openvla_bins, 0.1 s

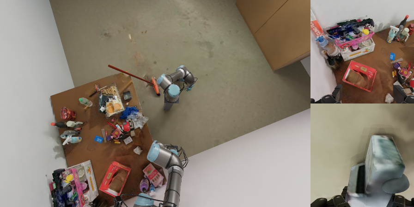R 323 -435 2531, -60 -4 80, -31 93 -18, 66. L -228 576 864, -46 15 87, 4 -98 19, 87. Camera 2456, 0 -20 -98

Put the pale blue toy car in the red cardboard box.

127 125 110 128 130 129 77 128 128 128 128 128 128 255
